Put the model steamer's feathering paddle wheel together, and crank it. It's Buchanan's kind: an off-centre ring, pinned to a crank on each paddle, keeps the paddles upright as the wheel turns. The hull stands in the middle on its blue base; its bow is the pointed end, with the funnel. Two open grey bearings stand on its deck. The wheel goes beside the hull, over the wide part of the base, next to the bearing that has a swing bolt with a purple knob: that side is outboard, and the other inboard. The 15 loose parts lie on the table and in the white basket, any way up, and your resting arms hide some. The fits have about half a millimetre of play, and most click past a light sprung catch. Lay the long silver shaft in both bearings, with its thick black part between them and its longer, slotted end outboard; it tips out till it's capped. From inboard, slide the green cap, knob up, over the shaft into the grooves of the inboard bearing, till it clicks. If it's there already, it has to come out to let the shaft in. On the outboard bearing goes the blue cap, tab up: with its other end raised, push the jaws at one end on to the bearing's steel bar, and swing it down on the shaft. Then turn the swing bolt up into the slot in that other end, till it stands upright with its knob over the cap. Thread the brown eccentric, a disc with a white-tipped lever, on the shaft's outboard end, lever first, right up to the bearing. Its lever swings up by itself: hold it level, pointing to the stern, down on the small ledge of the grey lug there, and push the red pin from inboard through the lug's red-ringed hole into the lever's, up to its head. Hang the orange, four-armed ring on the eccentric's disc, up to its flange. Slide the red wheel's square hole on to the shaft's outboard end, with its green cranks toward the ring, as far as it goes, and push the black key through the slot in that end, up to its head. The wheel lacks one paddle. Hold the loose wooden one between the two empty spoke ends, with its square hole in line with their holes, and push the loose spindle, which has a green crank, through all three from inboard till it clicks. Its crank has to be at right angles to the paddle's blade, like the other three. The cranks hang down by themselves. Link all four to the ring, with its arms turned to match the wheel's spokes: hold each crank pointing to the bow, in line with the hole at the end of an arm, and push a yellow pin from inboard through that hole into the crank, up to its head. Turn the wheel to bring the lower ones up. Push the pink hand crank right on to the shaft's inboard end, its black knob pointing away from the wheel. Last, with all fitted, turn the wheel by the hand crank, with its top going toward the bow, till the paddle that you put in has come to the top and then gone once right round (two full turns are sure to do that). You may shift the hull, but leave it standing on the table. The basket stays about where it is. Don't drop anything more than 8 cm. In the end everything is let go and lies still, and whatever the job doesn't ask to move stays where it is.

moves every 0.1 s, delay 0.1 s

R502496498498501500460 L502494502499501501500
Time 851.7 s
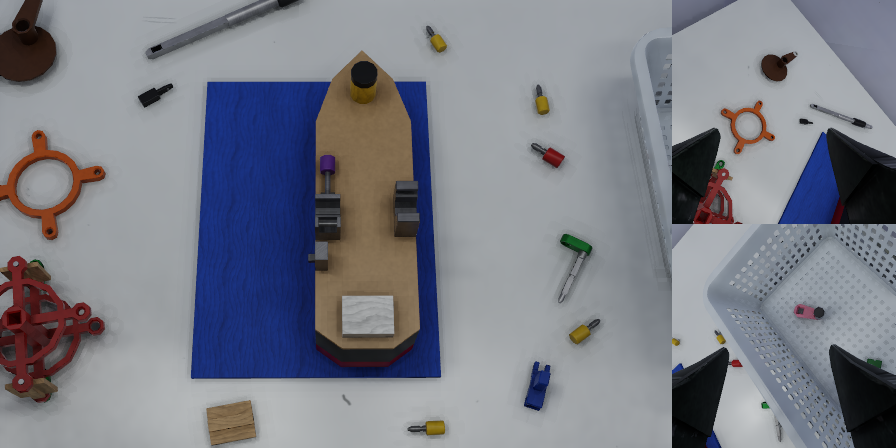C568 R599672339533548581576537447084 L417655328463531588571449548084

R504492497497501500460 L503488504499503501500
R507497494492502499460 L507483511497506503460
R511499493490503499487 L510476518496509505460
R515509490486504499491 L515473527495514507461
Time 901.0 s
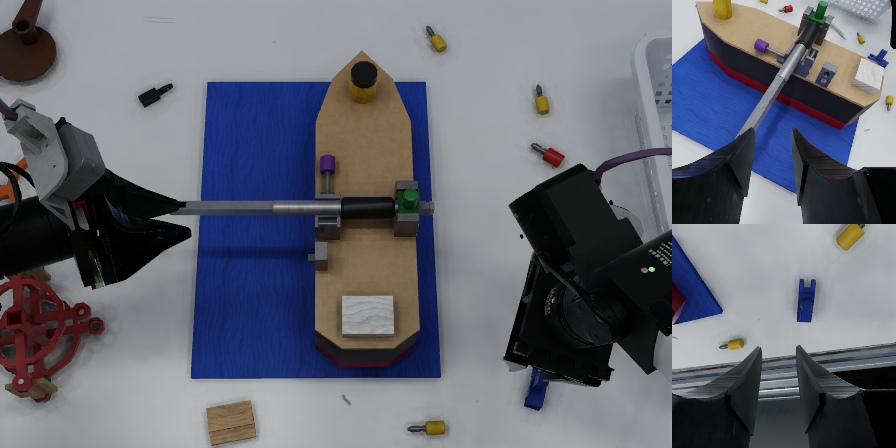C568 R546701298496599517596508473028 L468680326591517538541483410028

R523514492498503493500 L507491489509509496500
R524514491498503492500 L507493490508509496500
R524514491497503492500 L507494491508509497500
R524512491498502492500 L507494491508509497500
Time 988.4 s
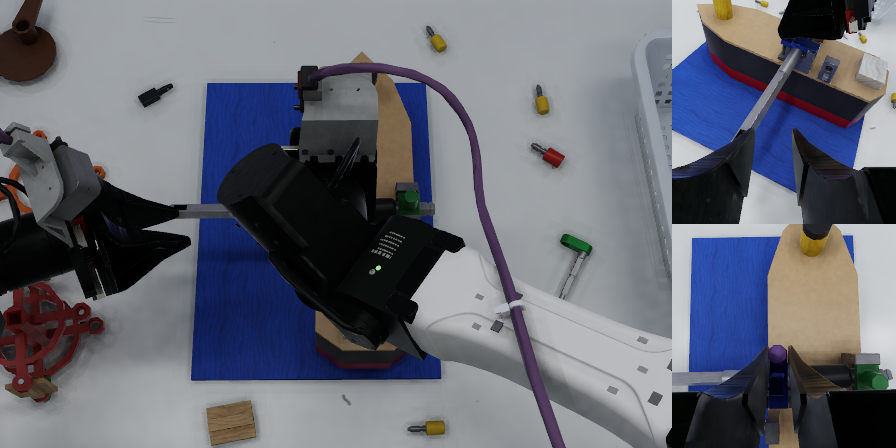C568 R499685340498554584600500502015 L467683325591514539541486410028

R501500495
R501499495
R501500495
R501499496
R502500495
R501500495
R501499495
R502500495
R501499495
R501500495
R502500495
R501499495
R501500495
R501499495
R501499495
R502499495
R501500495
R501499495
R501499495
R501500495
R501499494
R501499492
R501499491
R501499490
R501499490
R501499490
R501499490
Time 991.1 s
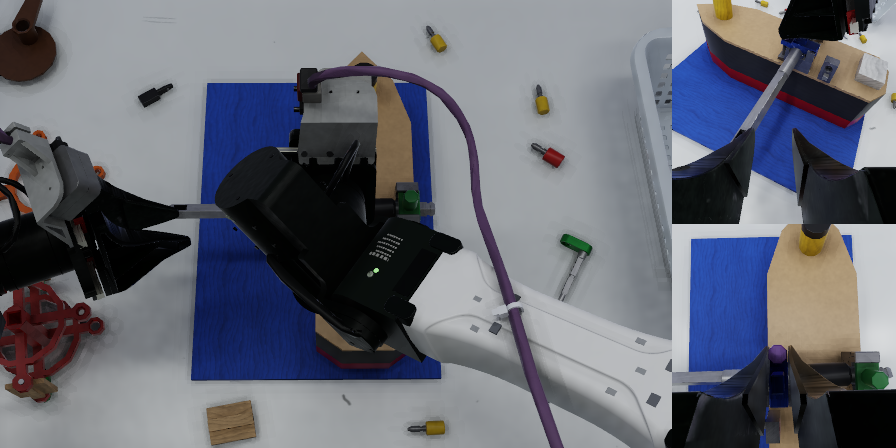C568 R499685339499553585600500502015 L467683325591514539541486410028

R501499490
R501499491
R500499493
R500499494
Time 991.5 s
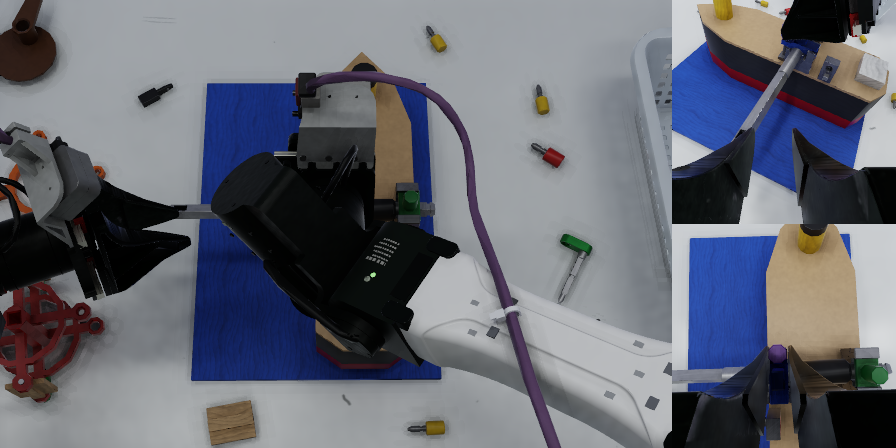C568 R499685339500553585600499501015 L467683325591514539541486410028

R500499494
R500499494
R500499494
R500499494
R500499494
R500499494
R500499494
R500499494
R500499494
R500499497500499500500 L497493502500498500500
R501500500500500500500 L494487504500496500500
R500500500500500500516 L488482509500493501514
R501500500500500500516 L483479515501490501514
R501492500500500500514 L477480521501487502510
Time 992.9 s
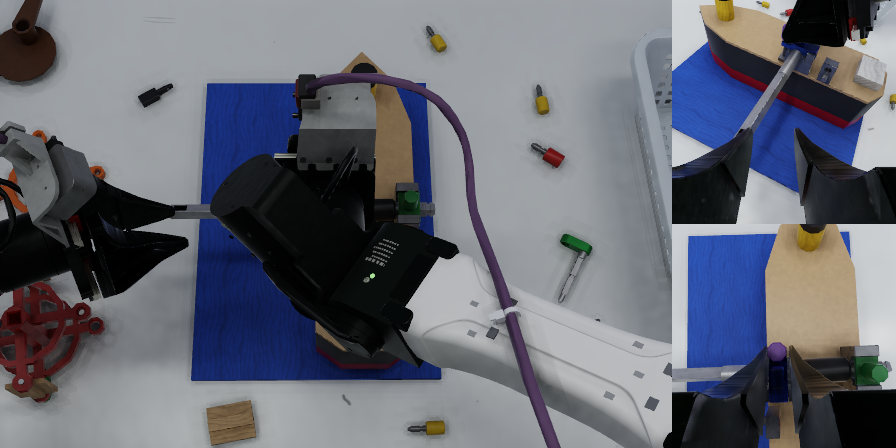C568 R499686337500554584600498501023 L466681325590514541543487411037

R502481506 L475484524500486502500
R503472509502502502500 L470488528500484502500
R502465509502501502500 L467487532501483503500
R502461512503501503500 L464489536502482503500
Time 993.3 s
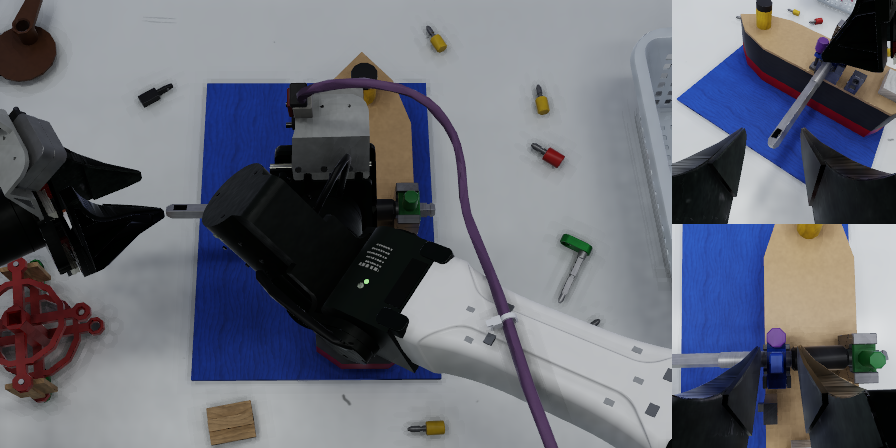C568 R499685335501556583600495502030 L459676332584515552554489416042

R504460514503501503500 L463491539502481503500
R506464514502501503500 L467494534502484503500
R510468516501500501500 L466494535504484503500
R512471517500498499500 L465491538506484503500
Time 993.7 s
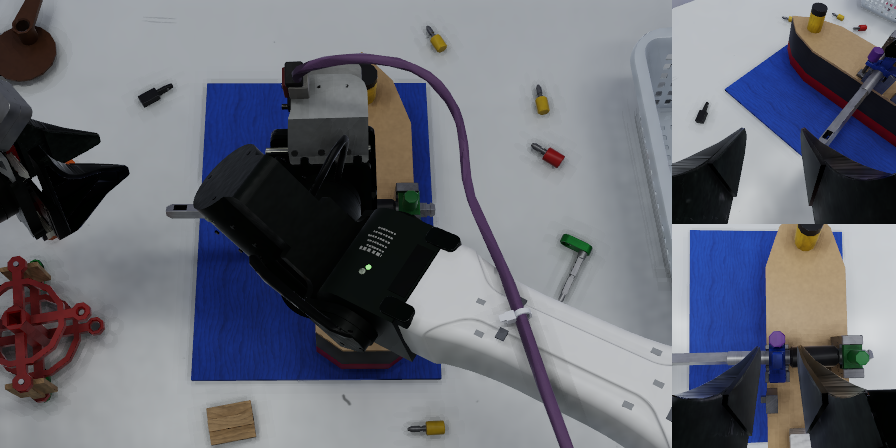C568 R499679336502556583600494502030 L450676341575517564566490426042

R515473518499497497500 L463489540507484503500
R519476521497496495500 L461489542508484503500
R521478521496494494500 L460489543509484503500
R523480522494493493500 L459490543509484503500
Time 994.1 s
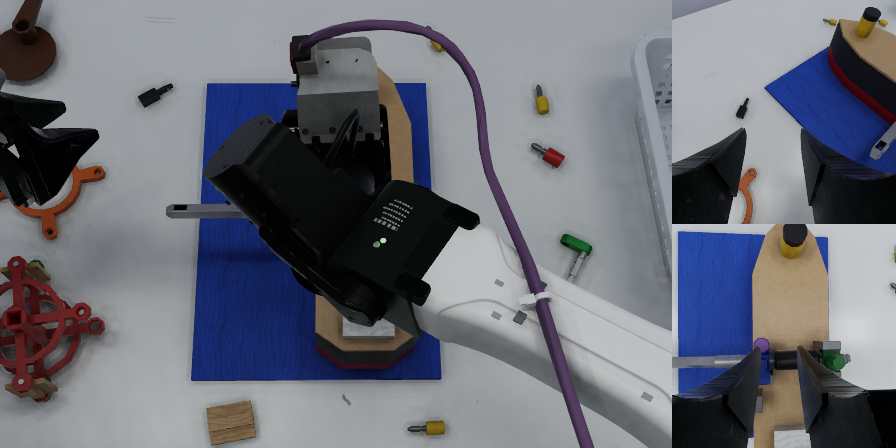C568 R503675338504559580599489503030 L441677351565518574576492435042

R526486522492491491500 L459493543509484503500
R528488522491490490500 L459493543510484503500
R526492521491489490500 L462493540510485503500
R529497521490488489500 L462496539511485503500
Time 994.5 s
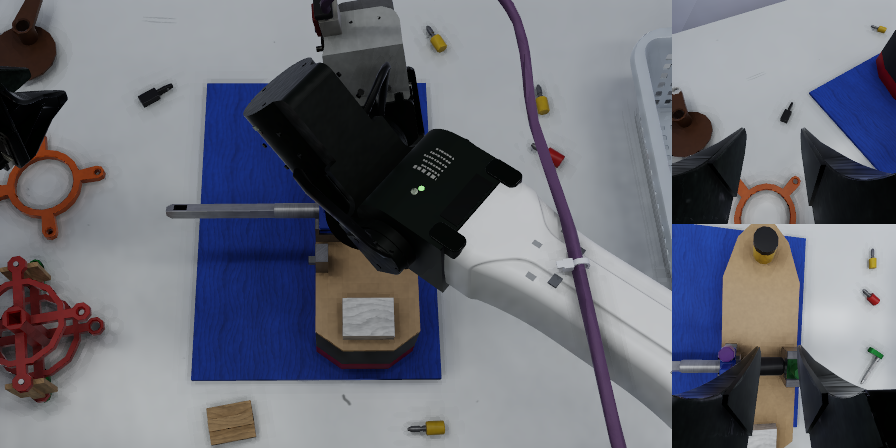C568 R511673341506566575598481509030 L432680362554517582584496445042

R530501522488486489500 L461498538511485502500
R526502521489487491500 L465496533511487502500
R529505522488486491500 L466500532511486501500
R531509522486484490500 L466501532512486501500
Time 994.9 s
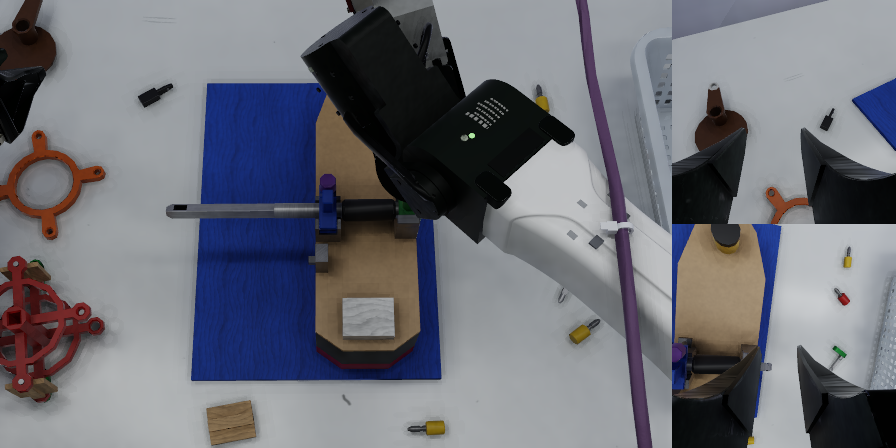C568 R521673344508574567594473519030 L423686371545515588589499455042

R523510520488486492500 L472497526511489501500
R527512521487484493500 L472502524510489500500
R530513520485482494500 L473502522511488500500
R524510518488485496500 L478496520511490501500
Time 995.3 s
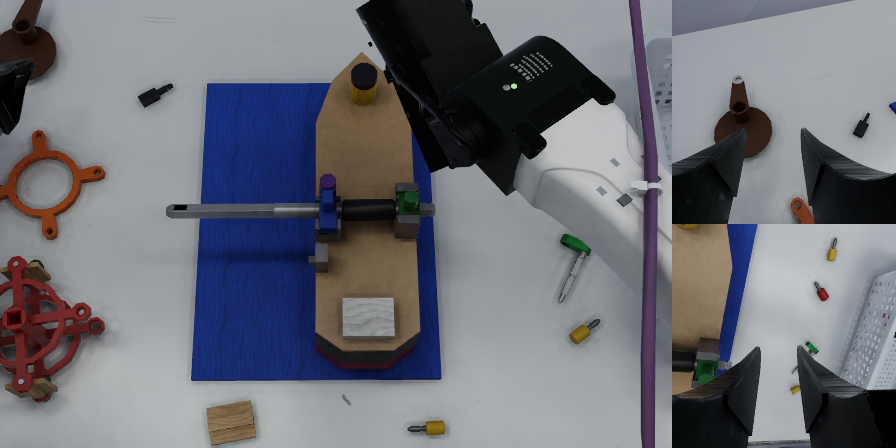C568 R530676346508582557589468532030 L418692377537512592593500463042

R529511520488484497500 L482503517510491500500
R531513519487482498500 L485504515510491499500
R522511517489483499500 L487497514510493500500
R526512518489483501500 L489502513508493499500
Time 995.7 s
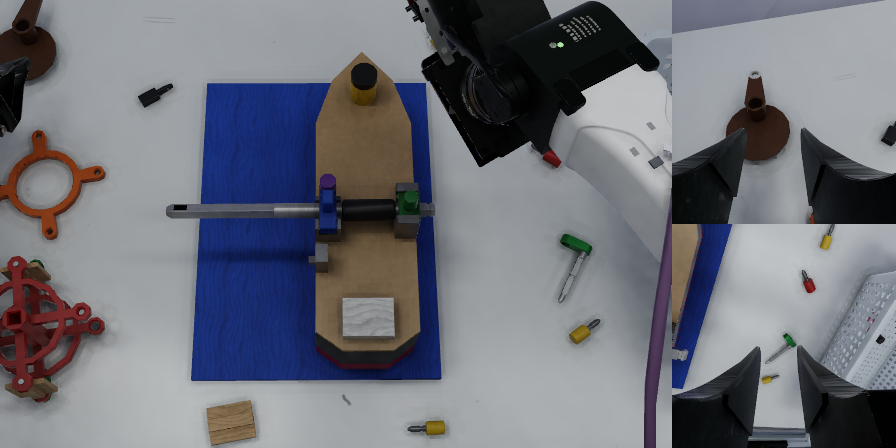C568 R540679348506589546583470546030 L414699380531509595595501469042

R528514518489481502500 L491500512509494499500
R531516517488480504500 L493500514509494498500
R534517519488479506500 L496504514508495498500
R532519519489480507500 L499500516507496498500
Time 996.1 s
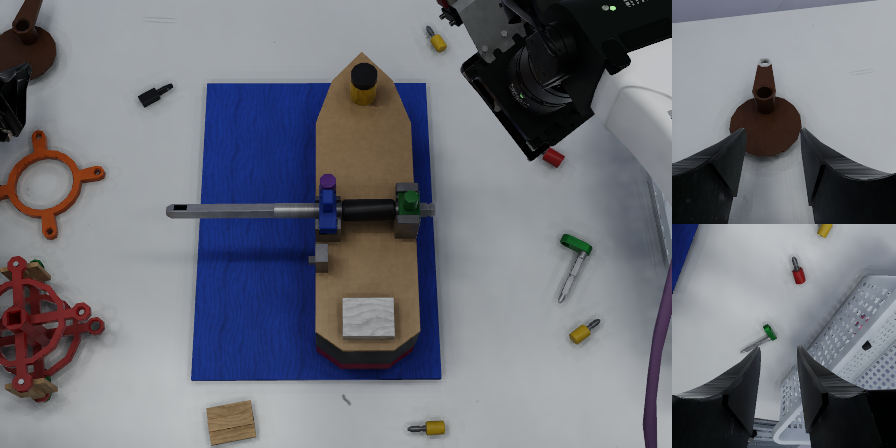C568 R549683349502594534577477559030 L413705382527507596596500473042

R527520518491479509500 L500493520507497499500
R522522517493480510500 L500489520507497500500
R520523517494481511500 L500490519506497500500
R516526518496483512500 L499492514505497500500
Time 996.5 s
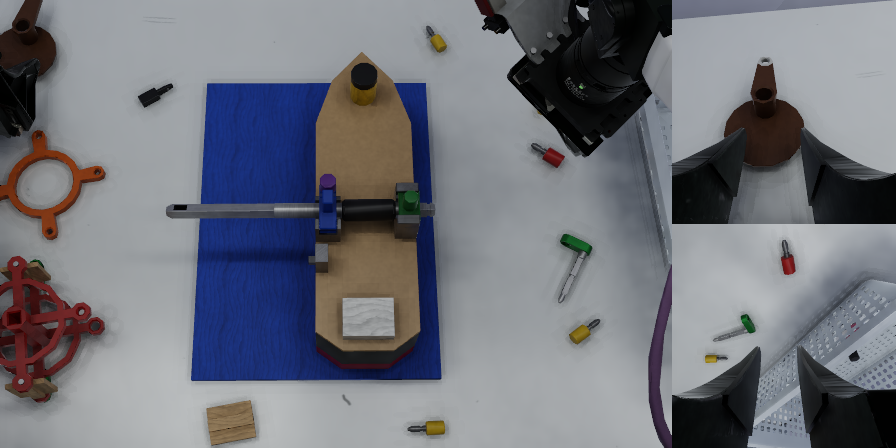C568 R559688351494597523570487571030 L413707386526504597597499474042

R513529519497484512500 L498494512504498500500
R508530519499487511500 L498493509504498500500
R505531520500488510500 L498492508504498500500
R501532520502491509500 L498492506504498500500
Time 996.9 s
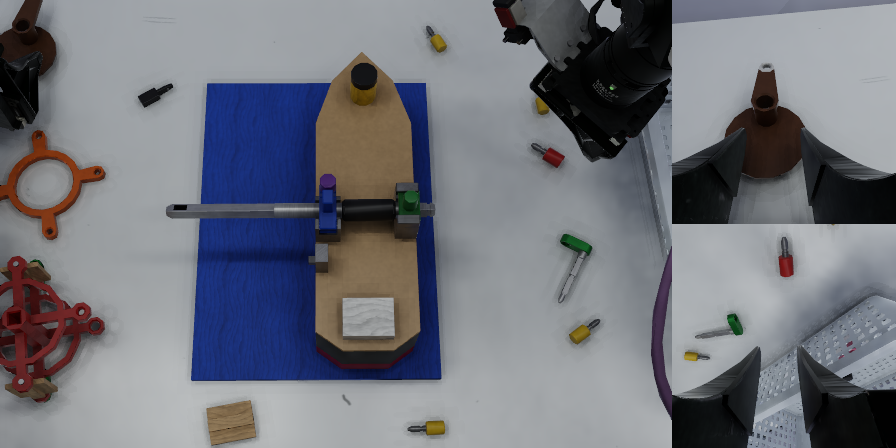C568 R563694352486598516563496578030 L414707388525504597597500475042

R500533519502493508500 L499492506504498500500
R500529517502495507500 L499492506504498499500
R499525517503496507500 L499492506504499500500
R499522517504496506500 L499491506504499500500
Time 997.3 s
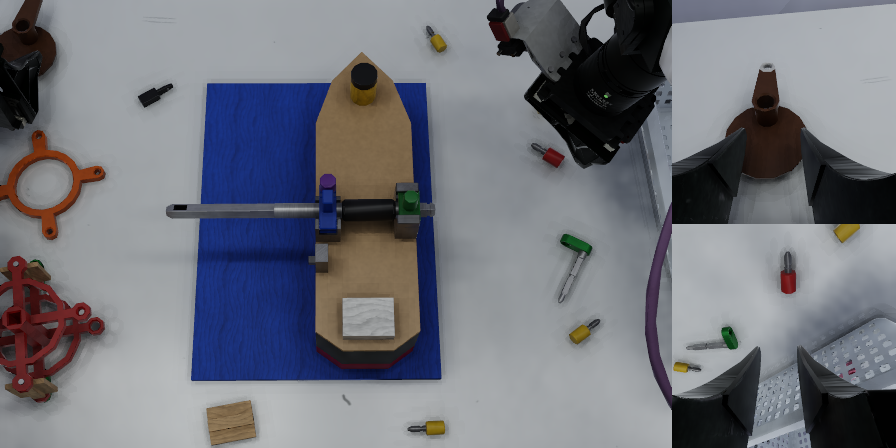C568 R563701353483598513559499581030 L413707388525504597597500475042

R498521515503497506500 L499491506504499500500
R498519515503497506500 L499491506504499500500
R498520514503497506500 L499491506504499500500
R499520514503497506500 L499491506504499500500
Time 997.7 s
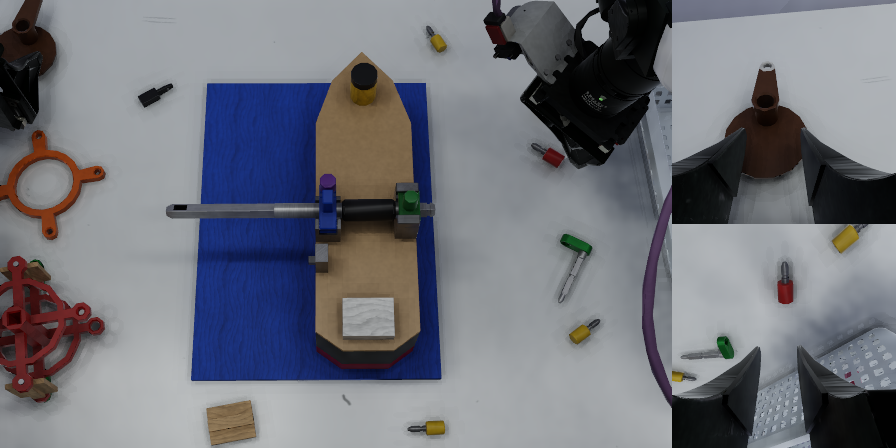C568 R562703355482597514559499581030 L413708388525504597597499475042

R499520513502497505500 L499491506504499500500
R499518513502497505500 L499492505504499500500
R499517513502497505500 L499494503
R499514512503497505500 L500497501
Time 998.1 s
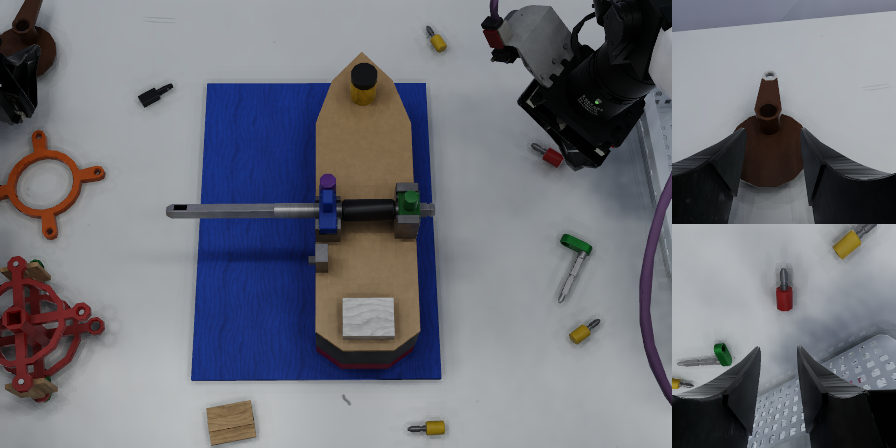C568 R562706355482597514559499581030 L413706389525501597597500475042

R499513511503497505500
R500512511502497505500
R500511511502497505500
R499510511503497505500
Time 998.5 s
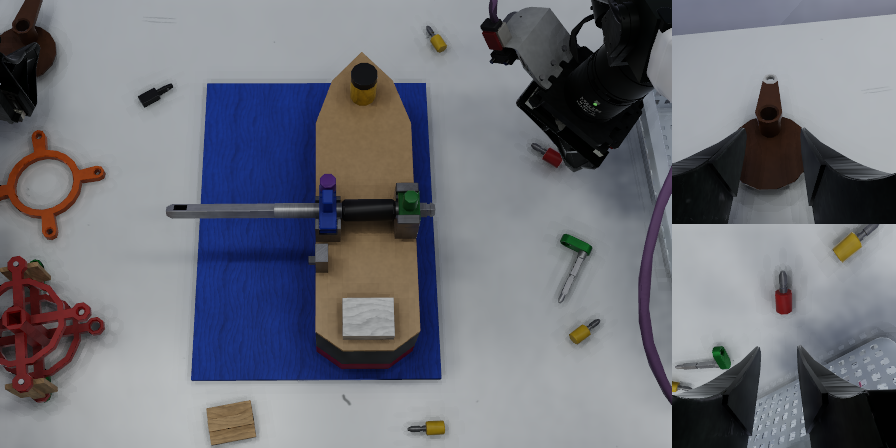C568 R562706355482597514559499581030 L413705389524500597597501476042

R499510511503497505500
R499510511502497505500
R499510511502497505500
R500510510502497505500
R500510510502497505500
R499510510502497505500
R499510510502497505500
R499510510502497505500
R500510510502497505500
R500510510502497505500
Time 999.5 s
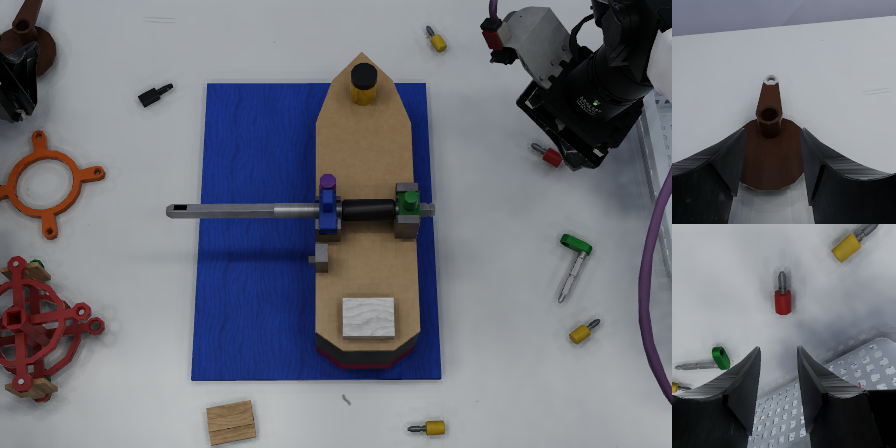C568 R562707355482597515558499581030 L413705389524500597597500476042

R500509510502498505500
R500508509502498504500
R500507508502498504500
R500507508502498504500
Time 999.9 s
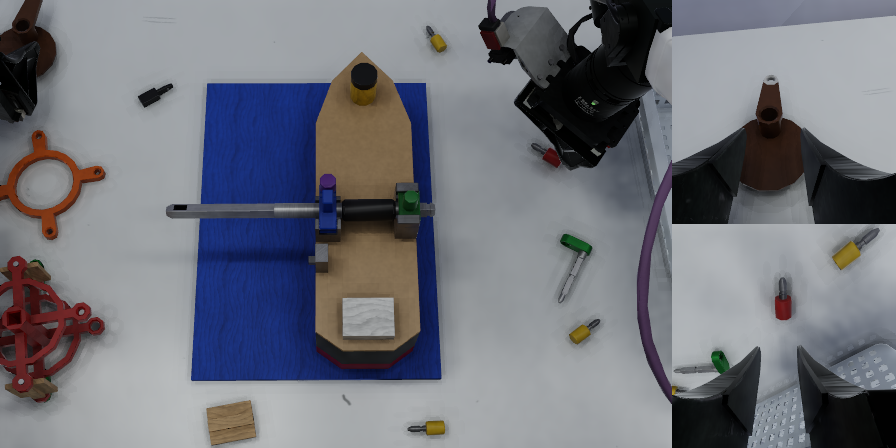C568 R562707356481597515558499582030 L413705389524500597597500476042

R501507507502498504500
R501507507501498504500
R501508507501498503500
R501507507501498503500
R501507507501498503500
R502506507502499503500
R502506507502499503500
R502506507502499503500
R502506507501499503500
R502506506501499503500
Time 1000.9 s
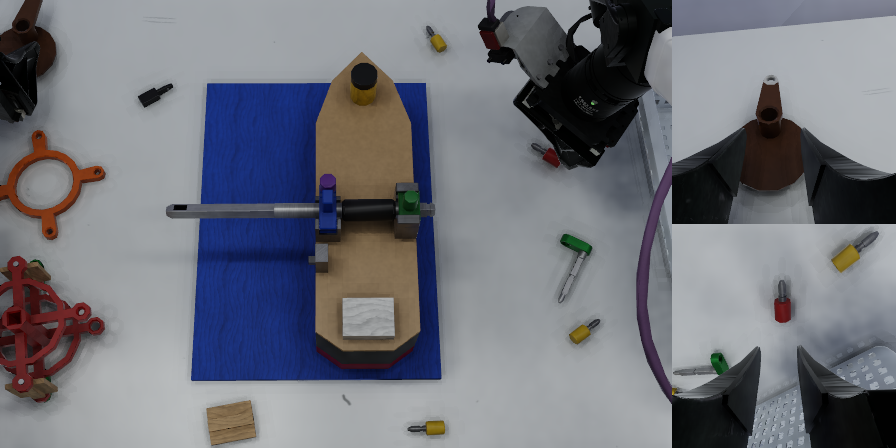C568 R561708356480597515558499582030 L413705389524500597597500476042

R501506506501499503500
R502505505501499503500
R502505505501499503500
R502505505501499503500
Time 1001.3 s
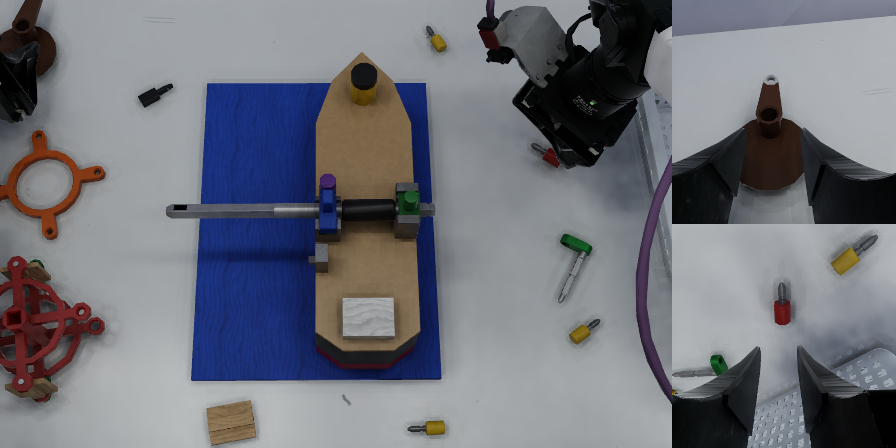C568 R561708356480597515557499582030 L413705389524500597597500476042

R502505505
R503505505
R501507503501500501500 L500502504
R499508502 L500503508
R499512503502501501500 L501504512499501500500
R499513505504501502500 L501503516
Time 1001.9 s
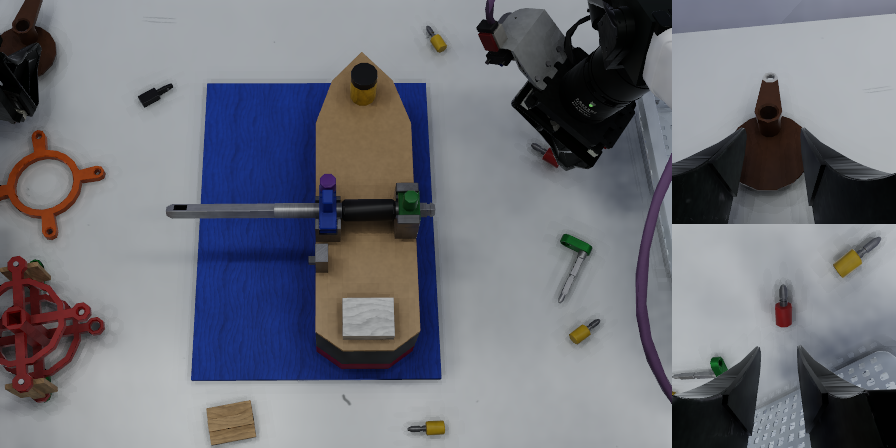C568 R561709356479597515557500582030 L413706391524500597597500476042

R499514508505501502500 L500503517
R499512510506502502500 L500506516
R499506512506502502500 L500507511
R498505512506502503500 L500507509497500500500
